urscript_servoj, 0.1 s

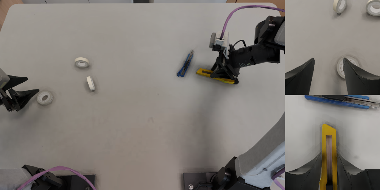R joints -20 118 77 -52 -42 -93, 367 -270 22, 20 65 -74, 95 -30 -1, 25. L joints 48 99 48 -35 71 99, 299 341 71, 72 -61 -32, -68 -70 -22, 50. Camera 44 -1 580, 39 -2 -92, -2 -100 1
servoj([-0.3526, 2.0542, 1.3463, -0.9139, -0.7369, -1.6226]) # right
rq_move(181) # right
servoj([0.8382, 1.7348, 0.8427, -0.6027, 1.2442, 1.7212]) # left
rq_move(109) # left

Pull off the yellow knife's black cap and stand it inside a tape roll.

servoj([-0.3388, 1.9369, 1.3379, -0.9036, -0.7334, -1.5839]) # right
rq_move(255) # right
servoj([0.7408, 1.5687, 0.6317, -0.1648, 1.2113, 1.1732]) # left
rq_move(116) # left
